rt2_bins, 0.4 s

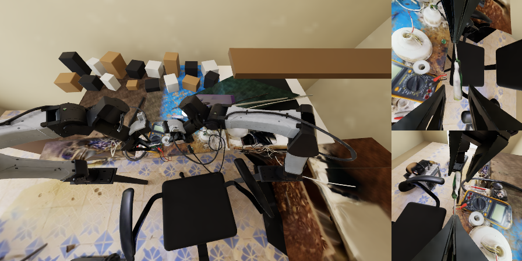R 125 66 184, -29 77 -56, 93 36 2, 2. L 103 163 193, -13 -61 -78, -90 -25 35, 39. Camera -68 -34 657, 45 -2 -89, -1 -100 1

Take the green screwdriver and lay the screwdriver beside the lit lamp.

0 128 128 128 128 128 128 255 128 126 133 125 127 126 152
